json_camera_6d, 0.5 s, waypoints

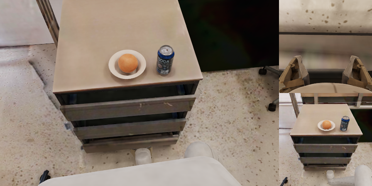R 14 356 1415, -8 -5 100, -99 11 -8, 105. Camera 760, 0 -54 -84
{"arm": {"position": [0.014, 0.356, 1.415], "rotation": [0.103, 0.993, 0.054, -0.991, 0.107, -0.077], "gripper": 0.105}}

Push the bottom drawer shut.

{"done": true}
